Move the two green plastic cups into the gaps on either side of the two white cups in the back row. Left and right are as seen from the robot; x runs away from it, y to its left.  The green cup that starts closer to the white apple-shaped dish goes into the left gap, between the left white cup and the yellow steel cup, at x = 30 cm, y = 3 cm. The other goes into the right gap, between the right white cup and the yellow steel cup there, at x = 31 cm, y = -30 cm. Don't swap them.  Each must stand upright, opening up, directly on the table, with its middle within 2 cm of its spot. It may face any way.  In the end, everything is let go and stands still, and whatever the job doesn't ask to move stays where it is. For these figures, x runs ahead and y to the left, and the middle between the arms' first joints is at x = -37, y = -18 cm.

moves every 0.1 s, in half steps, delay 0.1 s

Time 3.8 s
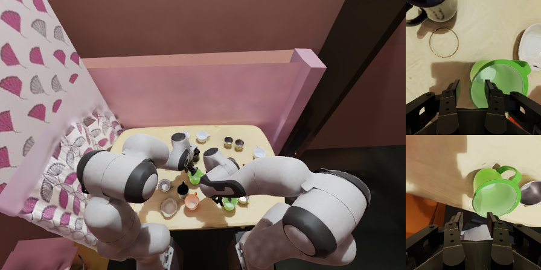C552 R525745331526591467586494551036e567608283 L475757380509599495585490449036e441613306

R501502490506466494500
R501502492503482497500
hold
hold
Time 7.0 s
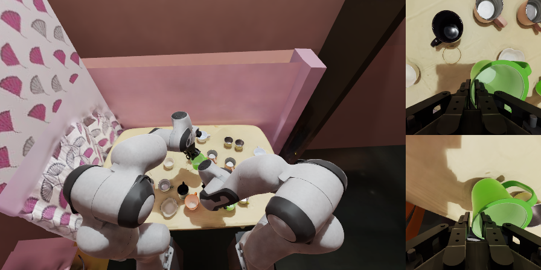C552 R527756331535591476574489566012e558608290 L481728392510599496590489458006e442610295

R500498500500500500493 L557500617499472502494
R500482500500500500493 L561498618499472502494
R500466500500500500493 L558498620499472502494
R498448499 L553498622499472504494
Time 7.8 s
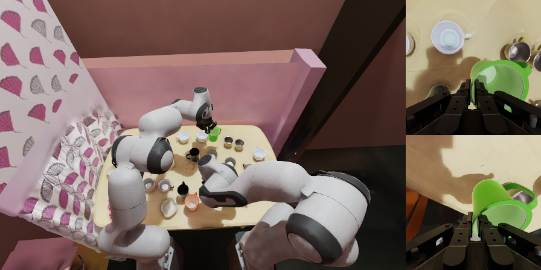C552 R527746331535591476574489566008e567609281 L505730440511599500599489498006e447633336

R496504499 L530582567499476502494
L510588531499480502494
L504572514502484501494
L497546501500492500494
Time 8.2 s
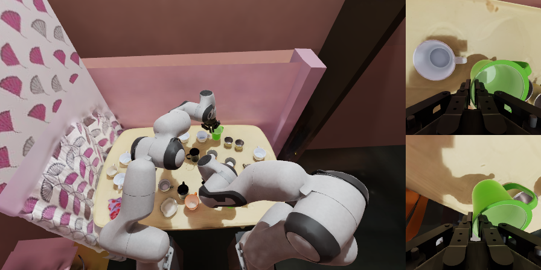C552 R527746331535591476574489566008e566608282 L510746452511599501599489513006e454649348

L497538501
L500532500
L501526503
L499516502
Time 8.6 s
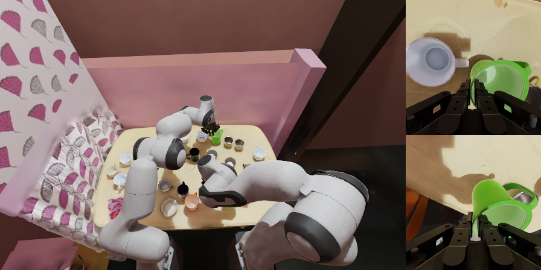C552 R527746331535591476574489566008e566608282 L510755452511599501598489516006e454652349

L499512502
L499506502
hold
hold
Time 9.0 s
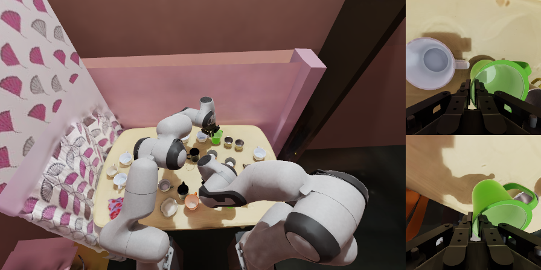C552 R526746331535591476574489566008e566608282 L510757452511599501598489515006e455653350

hold
L499500502502500501530
L500498500502500501530
L496478499500500500527
L494456498500500500518
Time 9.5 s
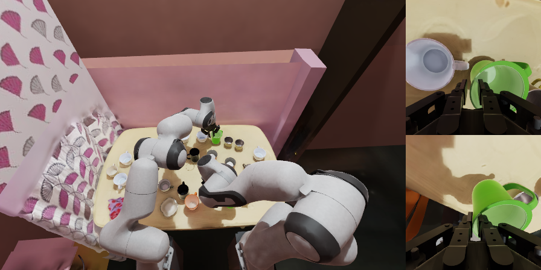C552 R526746331535591476574489566008e566608282 L510757452511599502598489515021e455652349

L485418495499500502510
L480398491
L443402476
L406418465
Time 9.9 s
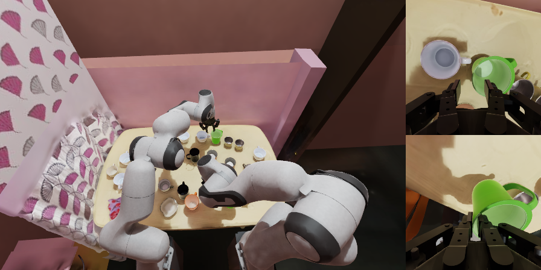C552 R526746331535591476574489566008e566608282 L507740451510600502598490515036e452645345

L374454454
L373472452
R502472501500490500493 L379488447
R502444501500482500493 L378488449
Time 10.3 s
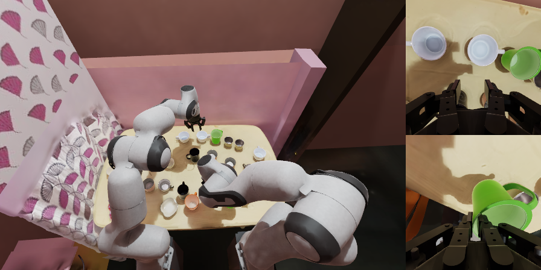C552 R526746331535591476573490567008e567609280 L482731443510600501598490516036e443630334

R494404511502474501493 L375486450
R489390519500472500493 L375484450
R460430560501468498493 L375486450
R433476595501466498493 L375486450
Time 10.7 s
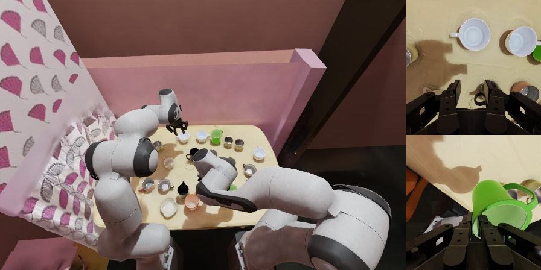C552 R524728334537591484559490580008e574611274 L455728434510600501598490516036e435621323

R415512617501462498493 L375486450
R418506615499462497493 L377486451
R423488611501460498493 L379486452
R423492611501458498493 L377488451
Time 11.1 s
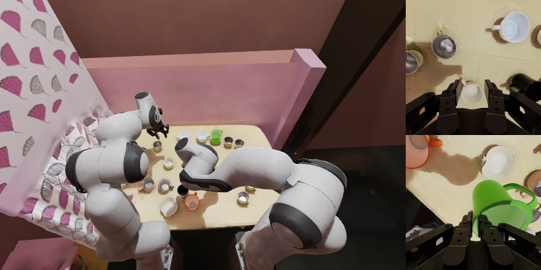C552 R507728356541591495534490594007e557608290 L429725425510600502598490516036e430616314

R421502612501458498493 L377486451
R420502614501458498493 L377486451
R423496613501456498493 L392486456
R423494613502456501493 L404488460
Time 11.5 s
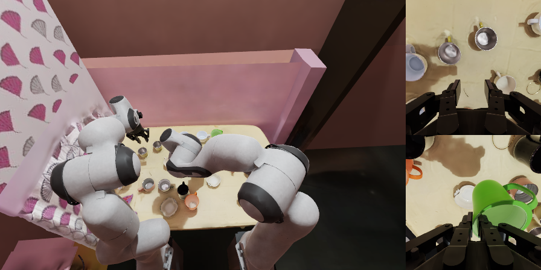C552 R490728379541591508502490599007e541612303 L402723415510600502598490516036e426614308

R423496613502458501493 L430490471
R422498615501460498493 L447492477
R420498614501462498493 L478496490
R418498614500462500493 L497498497
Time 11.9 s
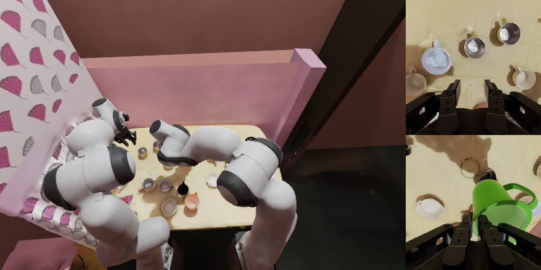C552 R473728401536591520471490595007e529619314 L388722410510600502598490516036e424613306

R421496612502464501493 L506498500
R422496615501468498493 L504498499
R420506614501470498493
R421512612501474498493
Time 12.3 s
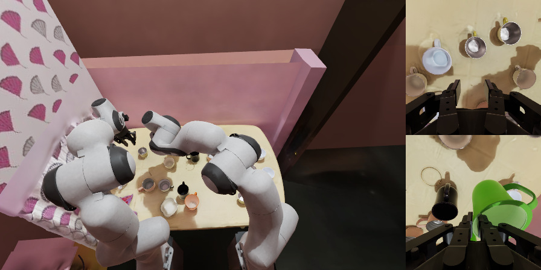C552 R455728424529591529448490585007e519632327 L388722410510599502598490515036e424613306

R436546592501482498493
R452576572501488498493
R477588536
R494576517
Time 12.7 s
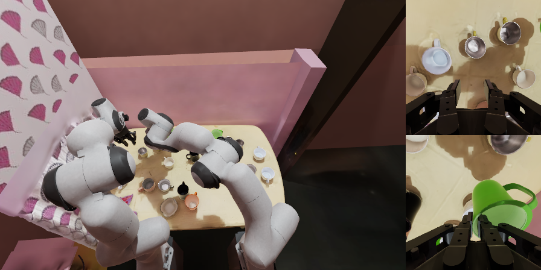C552 R443741440526591532437491577007e510651338 L388721410510599502598490515036e424613306

R506548502
R503538503
R504532506
R504524508
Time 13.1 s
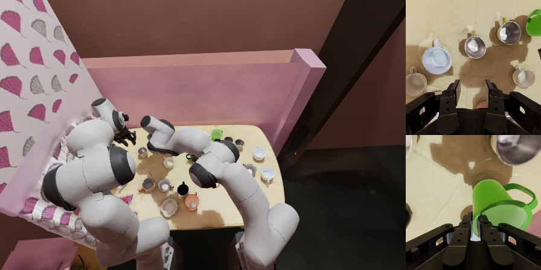C552 R443753440526591532437490577007e508657341 L388721410510599502598490515036e424613306

R504514508
R502510505
R502504505
R502502505
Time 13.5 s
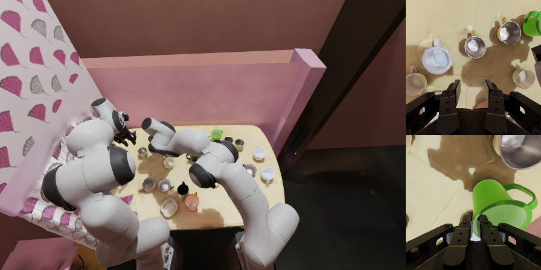C552 R443756440526591532437490577007e507659341 L388721410510599502598490515036e424613306

R502500505
R503500503
R505502504
R505502504
R503500503
R503500503
hold
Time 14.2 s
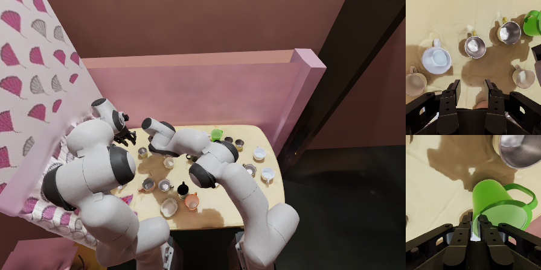C552 R443756441526591533437490577007e507659341 L388721410510599502598490515036e424613306

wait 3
R500500500500500500529
R501498498500500500529
R503478497500500500528
R501452496500500500520
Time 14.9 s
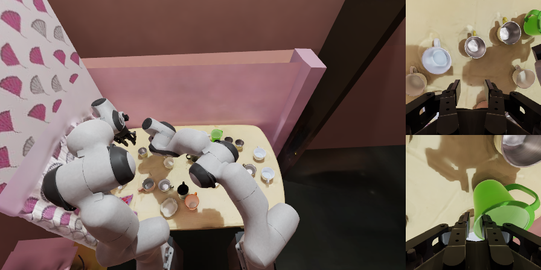C552 R443757441526591533437490577021e508658341 L388721410510599502598490515036e424613306

R508412490500500500511
R515394482
R547394457
R575406435
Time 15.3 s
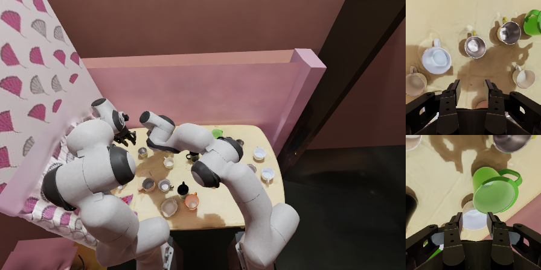C552 R446739439526590534437489577036e512648337 L388721410510599502598490515036e424613306

R601434416
R605450416
R599468422
R588470429
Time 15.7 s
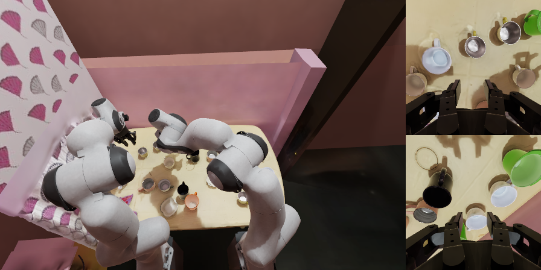C552 R465726424527591533437490577036e526626324 L388721410510599502598490515036e424613306

R565474446
R550480458
R524492481
R506498494
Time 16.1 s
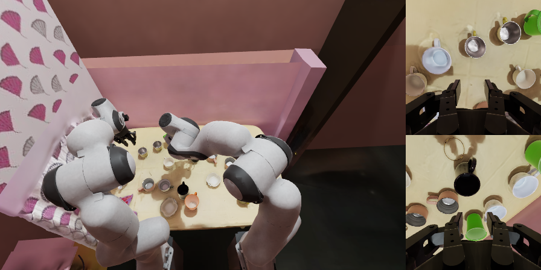C552 R478721414526591533437490577036e536617314 L388721410510599502598490515036e424613306

R496498501
R497498501
hold
hold
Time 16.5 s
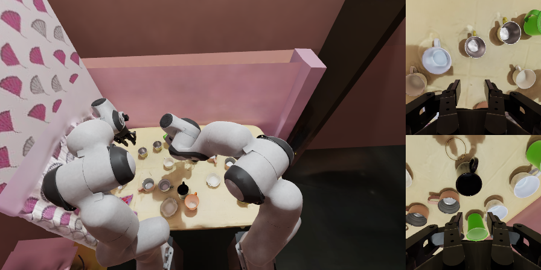C552 R478722414526591533437490577036e537616314 L388721410510599502598490515036e424613306

hold
hold
hold
hold
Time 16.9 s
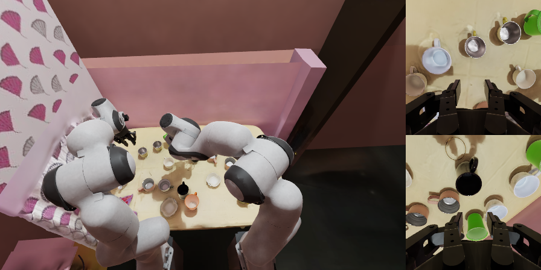C552 R478721414526591533437490577036e537616314 L388721410510599502598490515036e424613306

hold
hold
hold
hold
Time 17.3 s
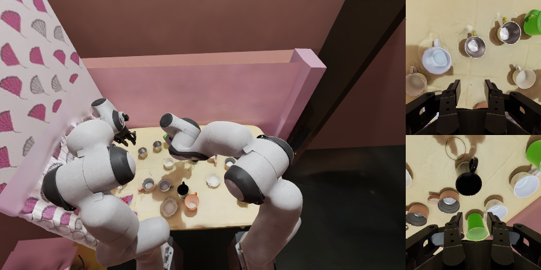C552 R478721414526591533437490577036e537616314 L388721410510599502598490515036e424613306

hold
hold
hold
hold
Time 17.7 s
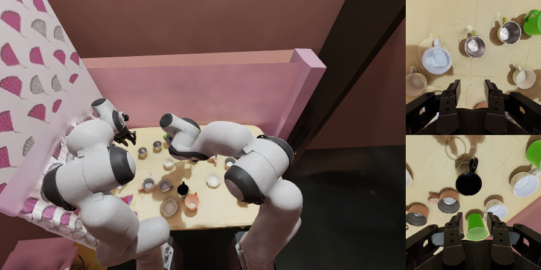C552 R478721414526591533437490577036e537616314 L388721410510599502598490515036e424613306

done
